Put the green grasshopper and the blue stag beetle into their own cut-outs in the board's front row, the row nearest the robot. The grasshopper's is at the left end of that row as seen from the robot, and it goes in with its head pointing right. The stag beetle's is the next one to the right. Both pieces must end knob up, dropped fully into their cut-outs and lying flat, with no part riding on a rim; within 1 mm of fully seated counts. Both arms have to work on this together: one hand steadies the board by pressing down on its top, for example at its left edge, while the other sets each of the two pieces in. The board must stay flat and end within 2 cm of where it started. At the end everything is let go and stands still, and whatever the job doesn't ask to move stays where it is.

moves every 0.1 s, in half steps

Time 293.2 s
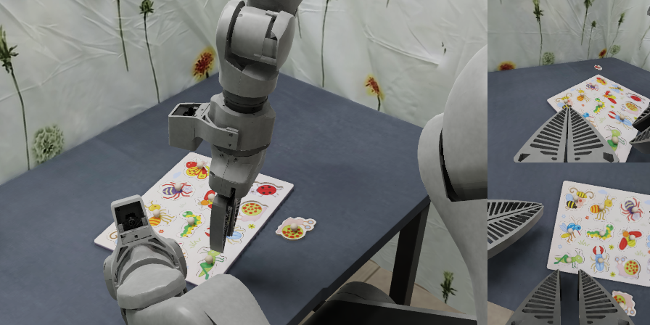C535 R492675445487599504532500595031e557565500 L460671443478546586595488530000e540629313

done
